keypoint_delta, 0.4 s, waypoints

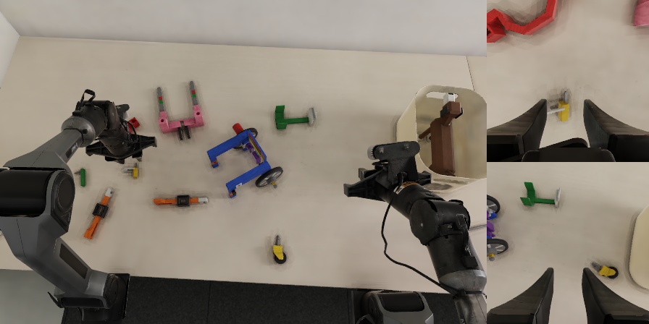R 264 680 249, -11 78 61, 99 1 16, 27. L -285 826 343, 0 100 0, 99 0 15, 37. Camera 878, 0 93 37, 100 0 0

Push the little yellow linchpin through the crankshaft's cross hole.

R500500500504500501495500499 L500511503485500497515500502
